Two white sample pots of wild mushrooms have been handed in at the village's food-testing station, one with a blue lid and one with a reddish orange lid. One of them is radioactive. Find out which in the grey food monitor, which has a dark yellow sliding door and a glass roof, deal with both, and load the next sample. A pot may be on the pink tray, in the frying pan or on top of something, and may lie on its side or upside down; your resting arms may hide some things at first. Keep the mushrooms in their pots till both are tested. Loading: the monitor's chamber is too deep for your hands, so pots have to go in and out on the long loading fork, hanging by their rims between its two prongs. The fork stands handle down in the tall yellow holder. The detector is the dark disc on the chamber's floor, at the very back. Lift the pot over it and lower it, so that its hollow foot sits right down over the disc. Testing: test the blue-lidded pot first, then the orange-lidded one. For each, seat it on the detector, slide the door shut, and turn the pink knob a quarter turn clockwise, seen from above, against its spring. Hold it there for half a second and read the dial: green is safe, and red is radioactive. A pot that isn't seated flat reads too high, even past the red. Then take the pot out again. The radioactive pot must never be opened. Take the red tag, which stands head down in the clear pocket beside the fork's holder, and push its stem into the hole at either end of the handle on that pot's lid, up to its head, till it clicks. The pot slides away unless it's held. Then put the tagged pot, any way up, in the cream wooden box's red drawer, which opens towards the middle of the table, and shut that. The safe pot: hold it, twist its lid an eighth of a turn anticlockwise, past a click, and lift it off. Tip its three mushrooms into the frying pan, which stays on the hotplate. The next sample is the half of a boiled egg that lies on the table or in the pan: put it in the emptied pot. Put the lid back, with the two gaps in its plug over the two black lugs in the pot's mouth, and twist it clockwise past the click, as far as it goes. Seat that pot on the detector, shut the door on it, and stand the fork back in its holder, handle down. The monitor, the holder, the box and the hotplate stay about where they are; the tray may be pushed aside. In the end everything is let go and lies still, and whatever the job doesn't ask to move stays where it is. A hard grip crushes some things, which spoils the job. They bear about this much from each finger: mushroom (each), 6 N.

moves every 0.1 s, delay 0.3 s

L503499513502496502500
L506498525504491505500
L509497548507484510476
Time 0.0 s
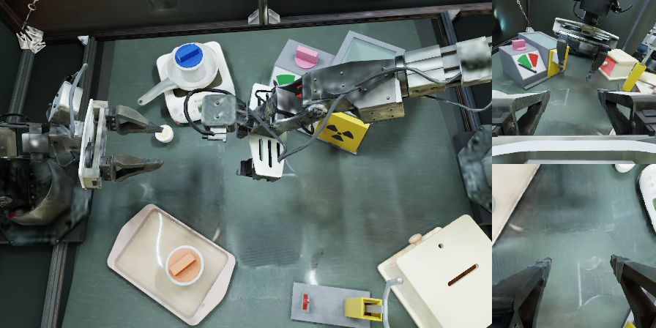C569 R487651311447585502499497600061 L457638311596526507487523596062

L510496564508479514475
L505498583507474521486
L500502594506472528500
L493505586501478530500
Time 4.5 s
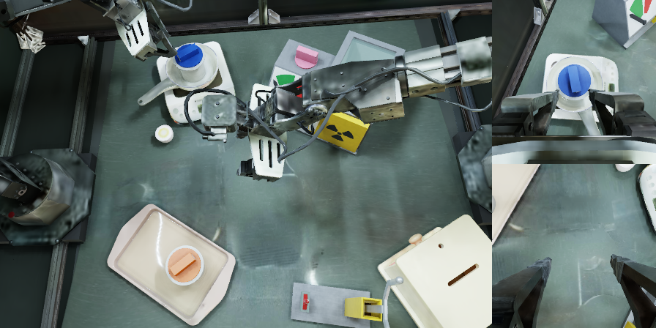C569 R487651311447585502499497600061 L453649371547586518463501593038

R507436455499501508469 L515524502
R514433463499502510469 L514521501
R520426473498504514482 L508513499
R524423477498505515500 L505507498
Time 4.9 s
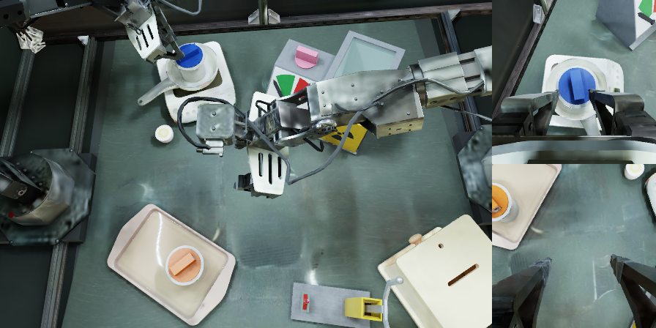C569 R487643302446584503501497600061 L455654373547586519462501593038

R532429473497506515500 L503503497
R539439468496506513500 L502502496
R547456462495507511500 L501502497
R553467459494508509500 L501502496
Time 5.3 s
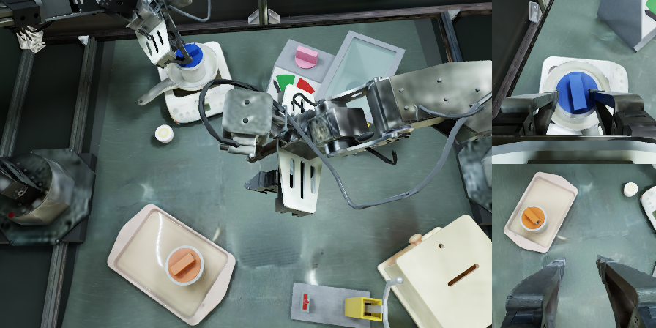C569 R495617290434575504507501600031 L458659374547586519462501593038

R556480456494506509500 L501501497500501500469
R558489455494505509500 L501503497499501500469
R556504455496503509500 L499502498499500500482
R553515455498501508500 L497502500500499501492
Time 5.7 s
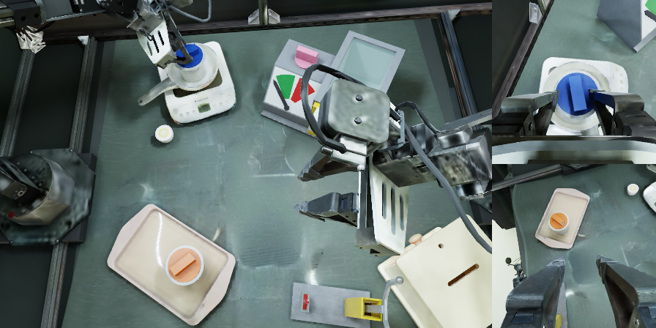C569 R509603278427568505516511598031 L458659374548586519462500593038

R548527458501499508500 L497502500500499501492
R545535462504497507500 L498502500500500501492
R538547469509495506500 L498496500
R532556474514495505500 L498490499
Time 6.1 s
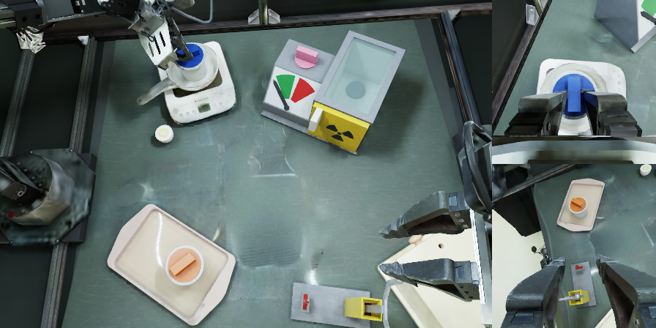C569 R532603260420560503521522595031 L459659374548586519463501593016

R522564480518495503500 L499478500
R515564485520495502500 L501467501
R503551492516496502500 L510461493502506498490
R495540496512497502500 L517462483502511497490
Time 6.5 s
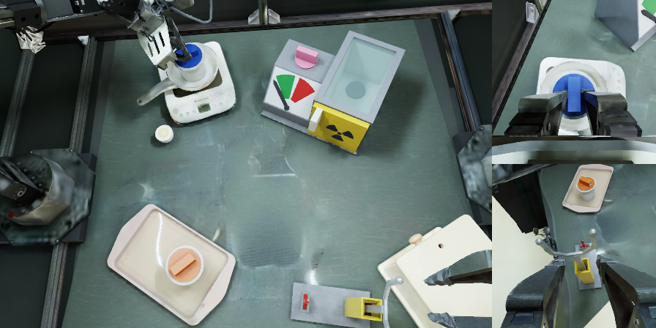C569 R546619249416555504515517597031 L458659373547587517463501593016

R494522499507498502500 L528473463501522497490
R495511500505499502500 L538481448501531497490
R497505502503500501500 L542494439501535497490
R497504502 L543504436500536497490
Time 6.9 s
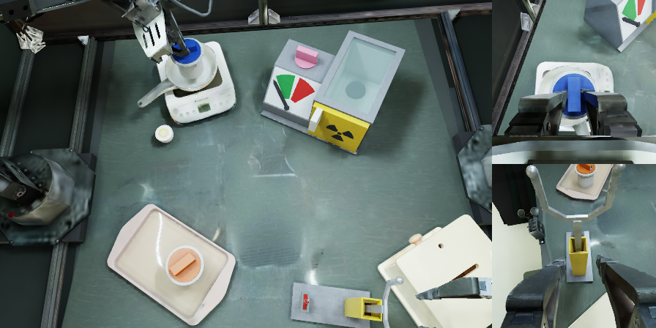C569 R549635246415552508511502599031 L461651369547587512472502596016

R498504502 L541518439499534498490
R498504502 L539526441499532498490
R498503502 L532529452499525498490
R499502502 L526529462499519497490
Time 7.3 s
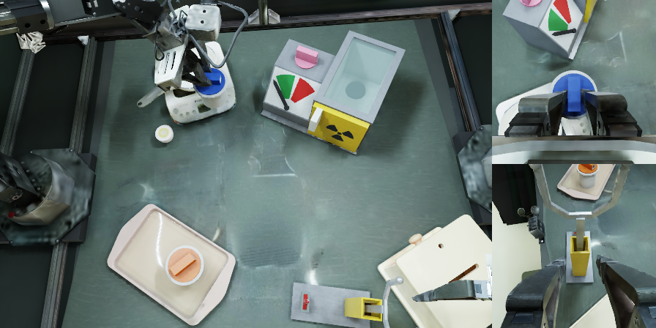C569 R548637246415552508510501600031 L475652349549587492515501599016

L517525479499511497490
L510521491500504498490
L504515498
L502510498
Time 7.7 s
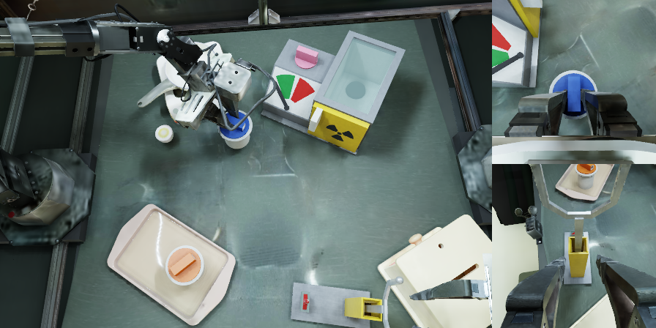C569 R548637246415551509510499600031 L485664333545586476545502589016

L500505497
L499503496
L499502497
L498503497
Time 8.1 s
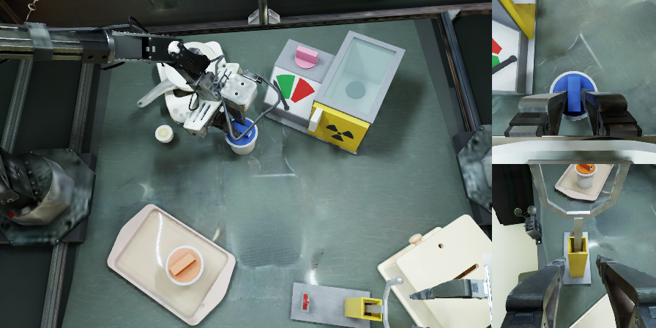C569 R548638247414551509510499599031 L487668332546586476546500589016

L498502496
L498503496
L498503496499501500522
L498503497499501501522
L497503496499500501517
L497502496
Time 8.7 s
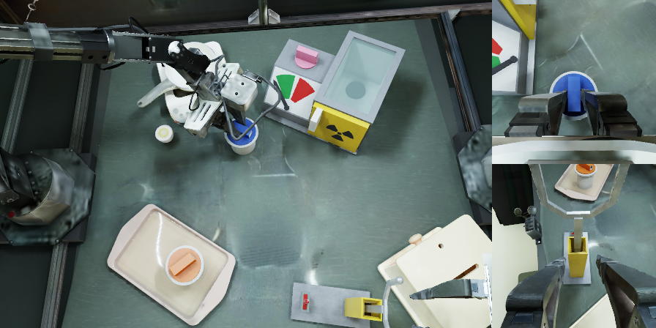C569 R548638247414551509510499599031 L487668332546586476546500589018

L497503496
L497502496
L497502496
L491488501
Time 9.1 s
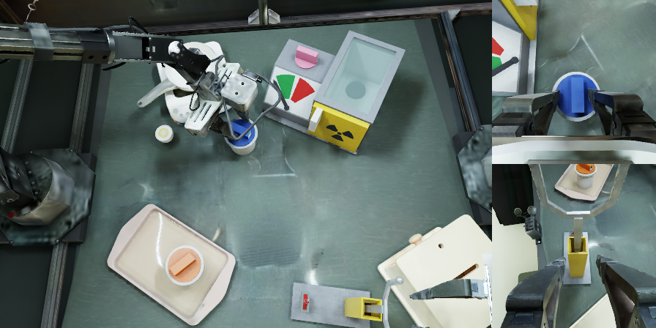C569 R548638247414551509510499599031 L488668333547585476546499589037

L485474505
L484468509
L486466513
L492477511
L498486508
L501490506
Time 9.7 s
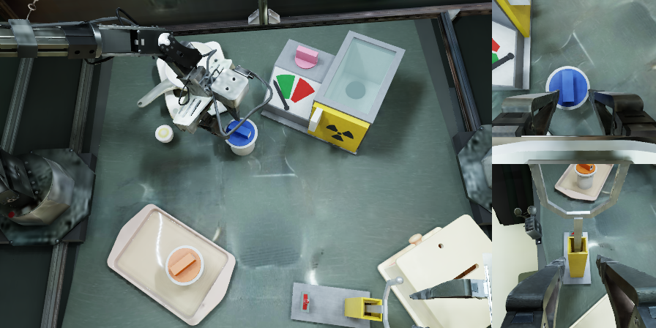C569 R548638247414551509510499599031 L482663332543586474548503588037

L502491506
L502491506
L503490506501498497500
L502493504
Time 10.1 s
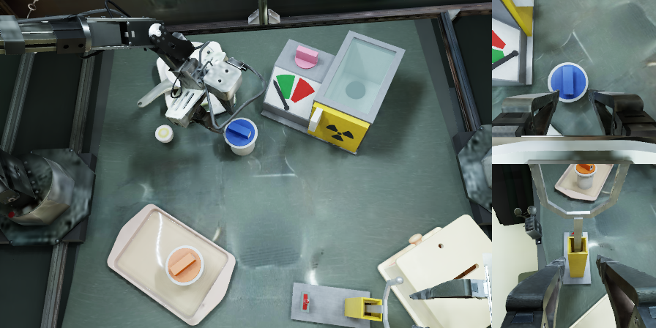C569 R548638247414551509510499599031 L481661333543586474548503588037

L502495503
L502497502
L502498501
L502498502
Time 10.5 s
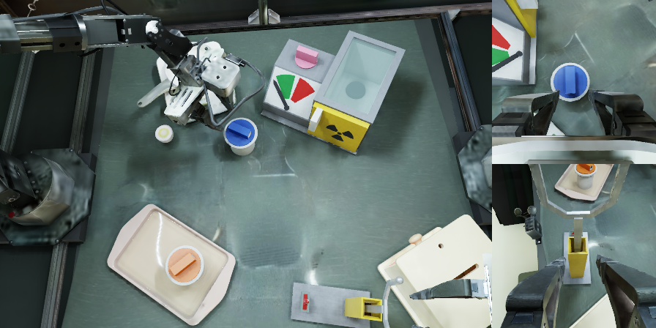C569 R548638247414551509510499599031 L481659334544586475547501588037

L502498502
L502498501
L501498501
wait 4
R494501498
R488503497500501501500
R479508500
R473511500500502502500
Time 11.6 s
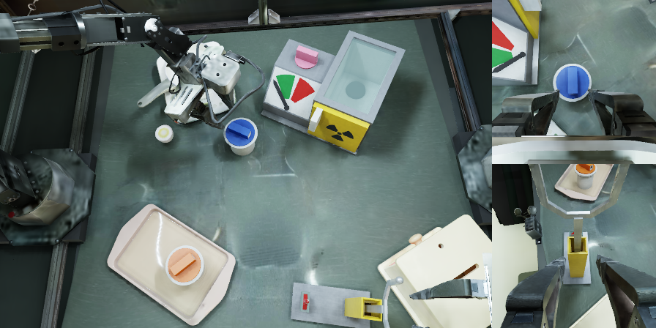C569 R548638247414551509510499599031 L481659334545586475547501588037

R473510502
R476509502
R485503500
R491499499
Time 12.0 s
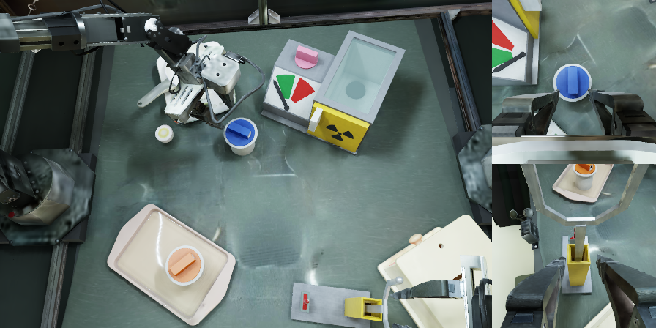C569 R541642247414551511512498599031 L481659334545586475547501588037

R496496497
R497495497
R497495497
R498495497
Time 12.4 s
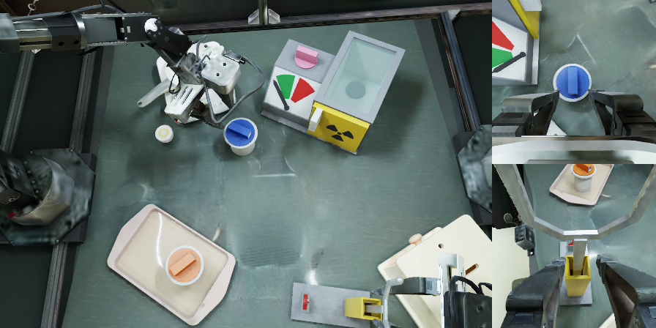C569 R537645248414550512512497599031 L481659334545586475547501588037

R498496498499501501469
R499498499499501501469
R499499500499500500483
R500499500500500500491
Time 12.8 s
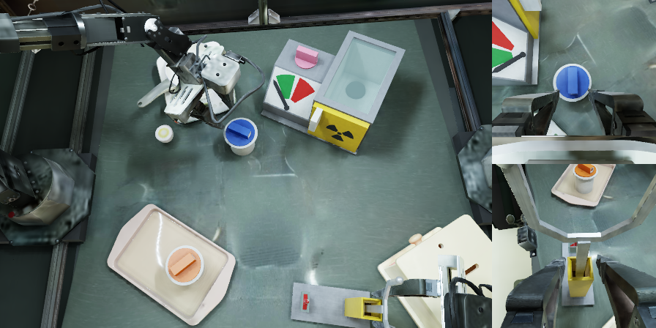C569 R536644247414550511512498599024 L481659334545586475547501588037

R500499500500500500491
R500499500500500500491
R499494498498500501491
R498489496497500502491
R498482497497500502491
R499476498
R500466499
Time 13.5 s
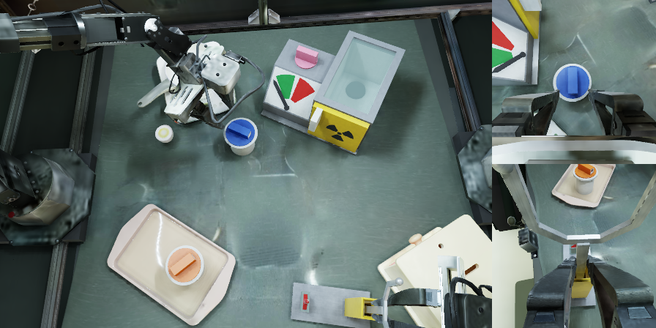C569 R536644247414550511513499599010 L481659334545586475547501588037

R500460500
R500457501
R500457501
R501458501
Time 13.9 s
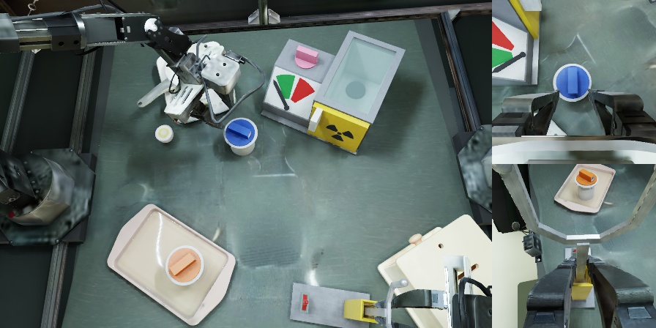C569 R536637247414549511512500599010 L481659334545586475547501588037

R501457502
R501458502
R502458502
R502460501
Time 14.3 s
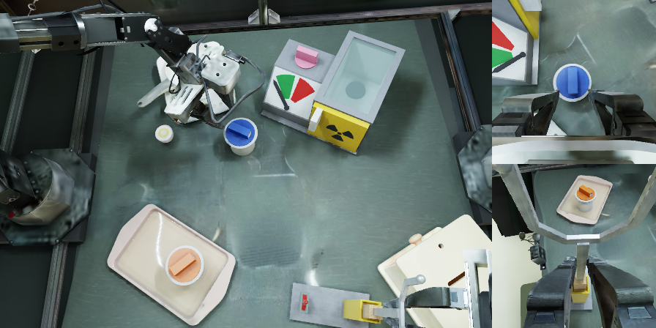C569 R536624247414549511512500599010 L481659334545586475547501588037

R501460501
R501465501499501499491
R502469503499502499491
R502476507490509497491
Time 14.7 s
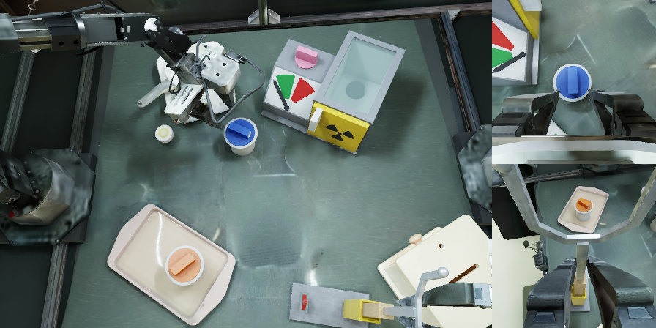C569 R536611247414549511513500599010 L481659334545586475547501588037

R501480510481516497491
R500489516471525495491
R499498519466532494491
R499507520464534493491 L501497496500500501500
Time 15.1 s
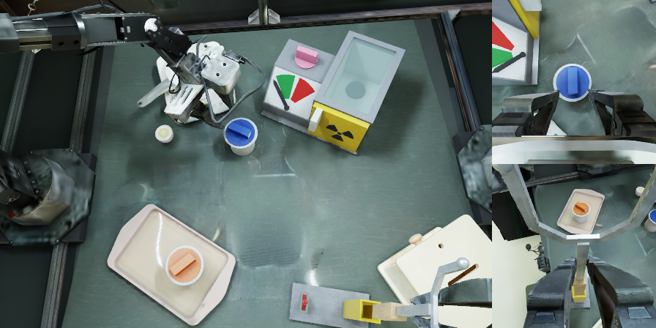C569 R536603248416553514519505598010 L481659334545586475547501588037

R499513519464534493491 L502493493501499502500
R499520517464534493491 L506478478504497504500
R500523517463534493491 L510464463507495506500
R499527517463533493491 L514459451510492507500
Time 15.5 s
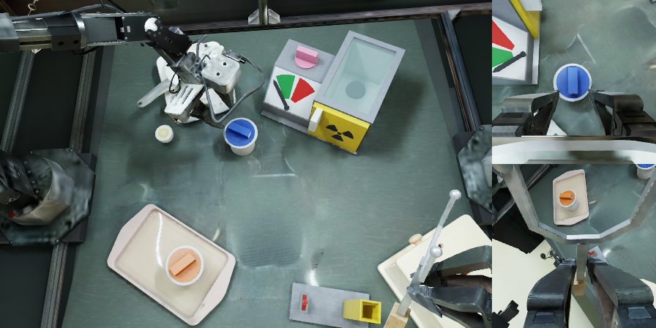C569 R536603254428567520557539573010 L481658334545586476546501589037

R501534518463533493491 L514461447512488507500
R501541518464533492491 L515469446514484505500
R502546517464533492491 L516476446515482503500
R502552516463533492491 L517481447515480497500
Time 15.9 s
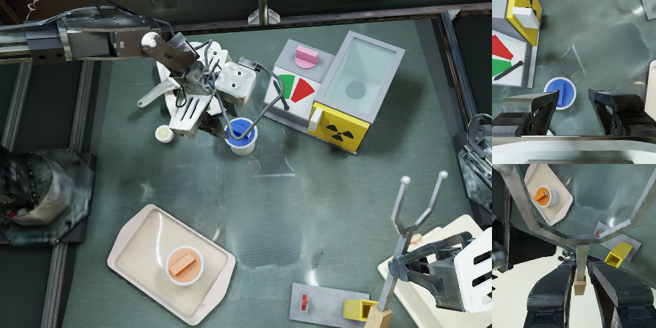C569 R534611260444581515582553519010 L485647322540591487534499594037

R502556516462533492491 L518486448515479493500
R502561515461534492491 L519488448514478487500
R501565514461534492491 L520489447513478482500
R501554514469530494491 L520492447511479475500
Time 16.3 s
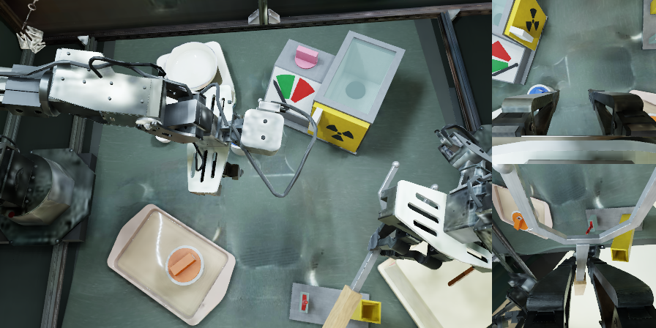C569 R534627267456590498583539460010 L490638303538592510507486599037

R500543513476525496491 L521493446509480471500
R502527506486514497491 L521501446506484468500
R502515502494507497491 L521508445504486465500
R503508500498502498491 L522517452503492468500
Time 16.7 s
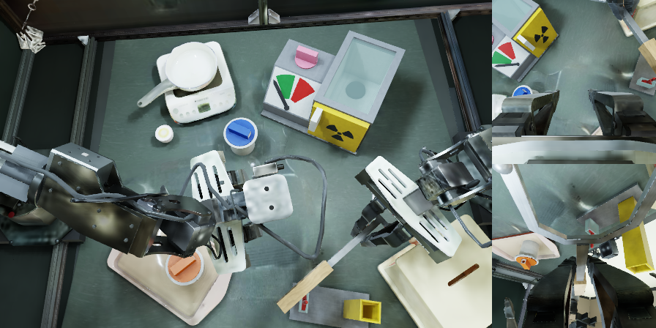C569 R533644273459589479563511423010 L496636286548582531476478595037

R503507500 L523522460502496472500
R503506499 L521520476502499480500
R503506500 L518516487503501488500
R502505500 L511507495503501494500
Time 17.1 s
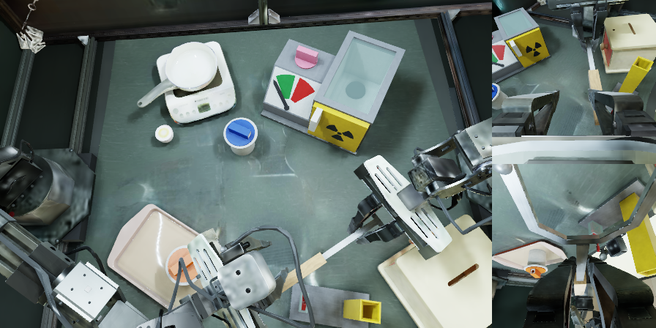C569 R533649275457587474554501416010 L504641265569555546449494586037

R501503500 L506501497502501497500
L502498498502501498500
L502498499502501498500
L502498499
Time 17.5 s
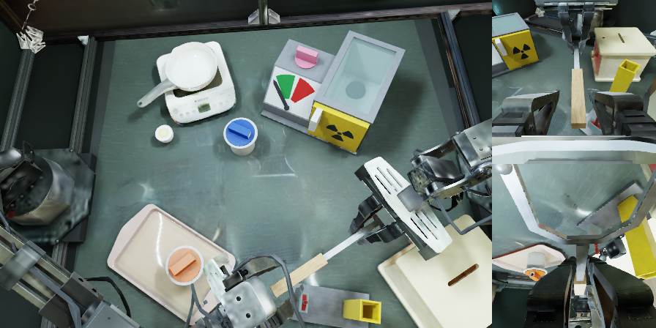C569 R534651274458587473553499415010 L509647261575546547447500585037

L502498499
L501498499
hold
hold
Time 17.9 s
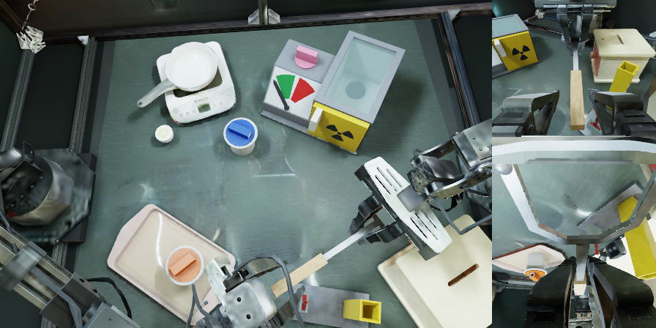C569 R534651274459587473553499415010 L509646260576545547447500585037

hold
hold
L504502501
L508505503
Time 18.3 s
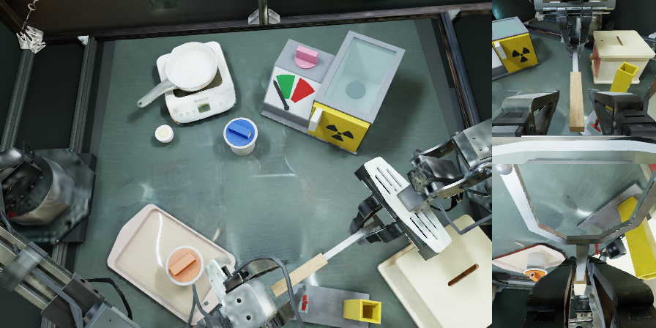C569 R534651274459587473553499415010 L509646261576544547447499585037

L515509507
L522513513499499499500
L523512516
L520510516
L513505511
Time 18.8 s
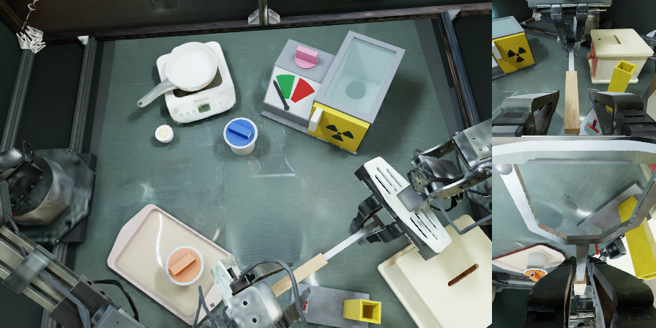C569 R534651274459587473553499415010 L512648260577544546449499586037

L508502507
L504500504
L503500504
L502500505
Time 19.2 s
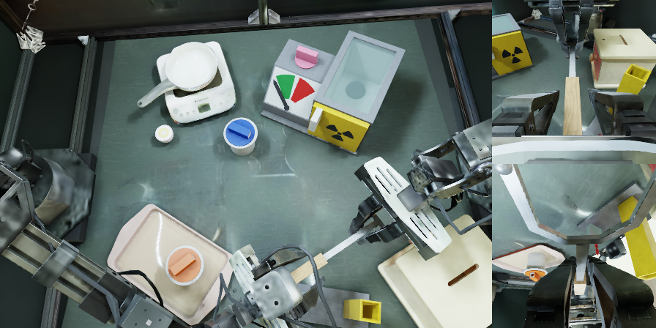C569 R534651274459587473553499415010 L518652264577543547448500585037

L502499505
L502500505
L502499505
L501500504500499500472
L500499502500499500472
L500500500500500500484
L500499500500500500492
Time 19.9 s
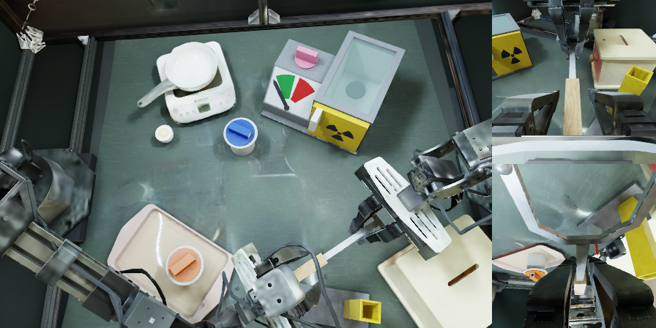C569 R534651274459587473553499415010 L518652265577543547448500585032

L500499500500500500492
L500500500500500500492
R500500500500500500522
R501501500500500500522
R500500500500500500517
hold
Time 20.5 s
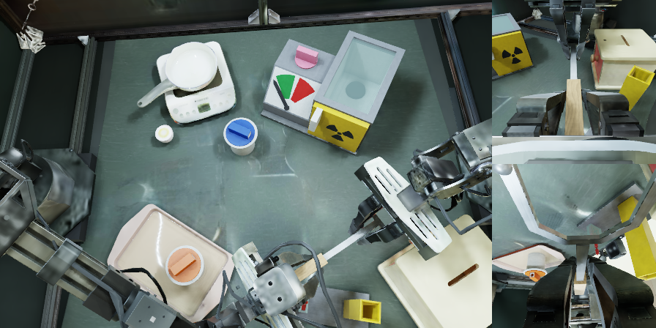C569 R534651274459587473553499415010 L518652265577543547447500585018

hold
hold
hold
R505490503
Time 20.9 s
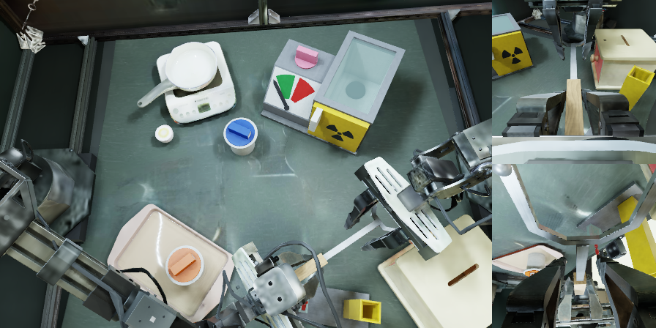C569 R534651274459587473553499415031 L518652265577543547447500585018

R509479506
R509464516502498499500
R506453525504497498500
R497451539508492495491
R490454550511488492491
R483467562514486489494
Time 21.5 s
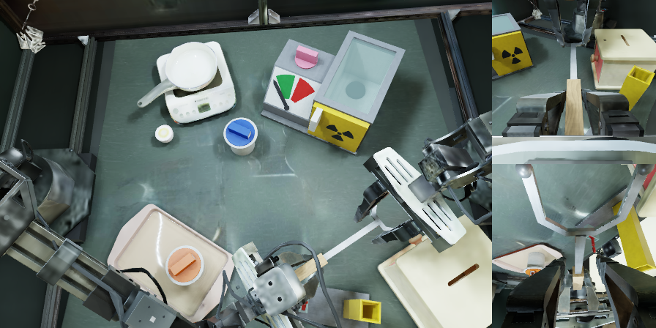C569 R537645278462589474555499417031 L518652265577543547447500585018

R480479568516484486500
R478498570516483485500
R478512570516483484500
R479527566515484485500
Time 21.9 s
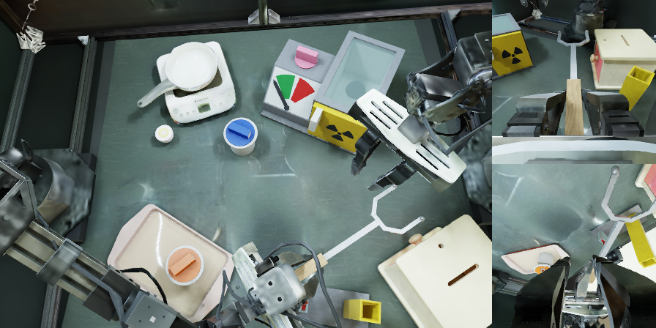C569 R534633292473594480566503425022 L518652265577543547447500585018

R480536562514485487500
R485534549511488490500
R488527538509491493500
R491512521506495498500
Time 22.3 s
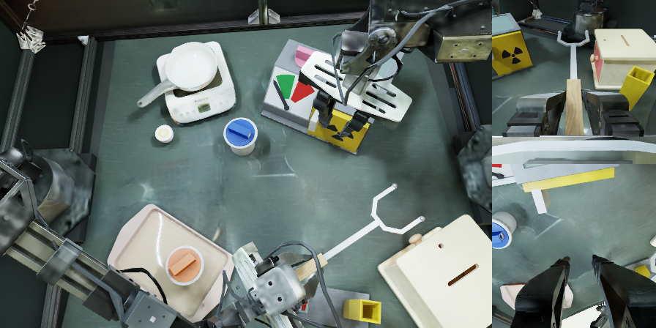C569 R527637316495600496582502443022 L518652265577543547447500585018

R494501510503498500500
R496495505
R496494504
R497493504
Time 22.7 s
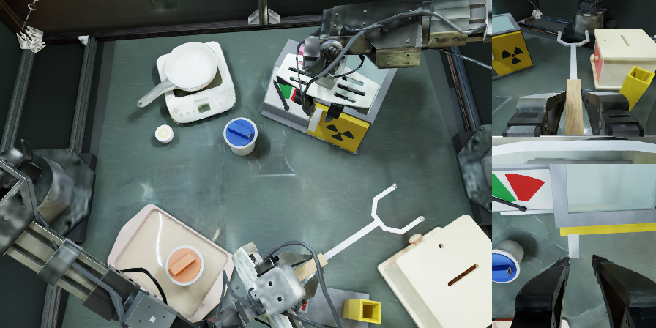C569 R523650329506600506589497454022 L518652265577543547447500585018

R497493504
R498495503
R499495502
R499497501
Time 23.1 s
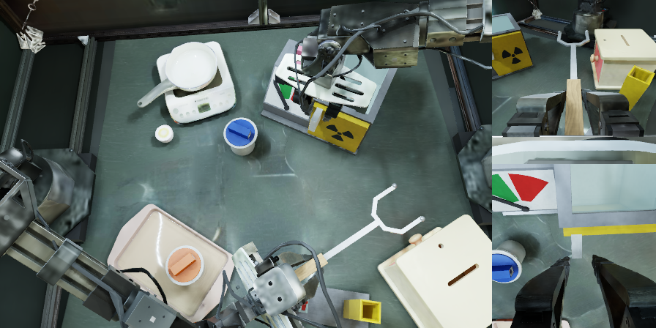C569 R522650329506600507589498454022 L518652265577543547447500585018

R499497500
R500498500
hold
hold
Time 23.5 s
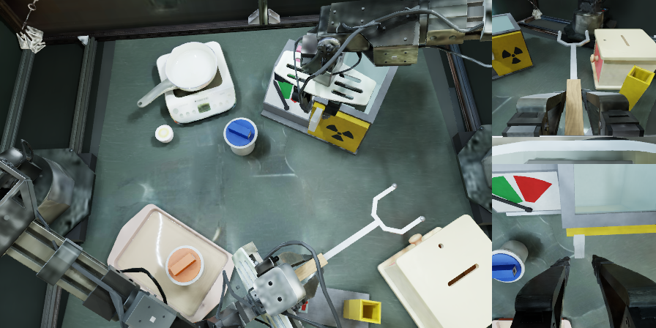C569 R522649330506600507589498454022 L518652265577543547447500585018

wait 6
R500504499
R500508499
R501518500
R501526500
R497528503
R494528505
